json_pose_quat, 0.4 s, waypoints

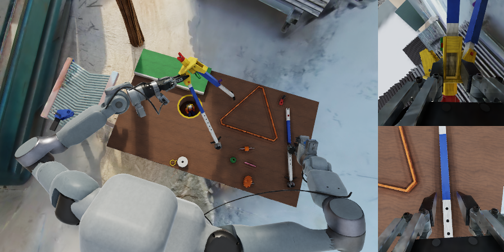R 498 -501 195, 47 12 -87, 25 -97 0, 33. L 553 69 503, 67 -73 -13, 39 50 -78, 22. Camera 115 -83 1541, 23 7 -97, 30 -95 0
{"right": {"position": [0.498, -0.501, 0.195], "rotation": [0.032, -0.960, -0.124, -0.249], "gripper": 0.033}, "left": {"position": [0.553, 0.069, 0.503], "rotation": [0.430, -0.029, 0.751, -0.501], "gripper": 0.022}}

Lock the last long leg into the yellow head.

{"right": {"position": [0.510, -0.498, 0.171], "rotation": [0.031, -0.960, -0.123, -0.248], "gripper": 0.034}, "left": {"rotation": [0.430, -0.029, 0.750, -0.501], "gripper": 0.000}}
